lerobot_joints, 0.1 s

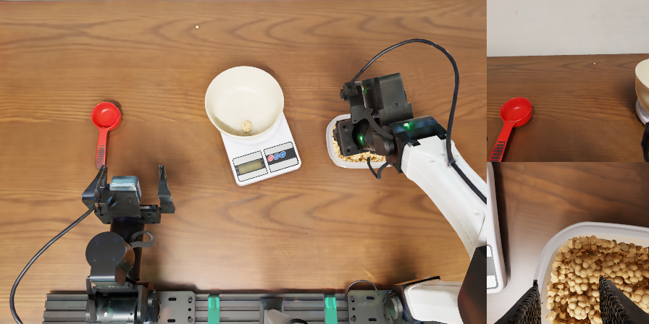R joints 13 88 56 -33 -4 1, 345 -160 105, 40 16 -90, 24 -97 -6, 40. L joints 0 2 1 -7 0 2, 243 255 170, 99 2 -14, 1 -100 -3, 97. Camera 30 51 883, 31 0 -95, -1 -100 -1
{"right_j1.pos": 12.8, "right_j2.pos": 88.0, "right_j3.pos": 56.2, "right_j4.pos": -32.7, "right_j5.pos": -4.3, "right_j6.pos": 0.8, "right_grip.pos": 40, "left_j1.pos": 0.4, "left_j2.pos": 1.5, "left_j3.pos": 1.3, "left_j4.pos": -7.5, "left_j5.pos": -0.2, "left_j6.pos": 2.1, "left_grip.pos": 100}

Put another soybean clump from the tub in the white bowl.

{"right_j1.pos": 11.9, "right_j2.pos": 87.9, "right_j3.pos": 54.0, "right_j4.pos": -31.1, "right_j5.pos": -5.9, "right_j6.pos": 0.0, "right_grip.pos": 41, "left_j1.pos": 0.4, "left_j2.pos": 1.5, "left_j3.pos": 1.3, "left_j4.pos": -7.5, "left_j5.pos": -0.2, "left_j6.pos": 2.1, "left_grip.pos": 100}
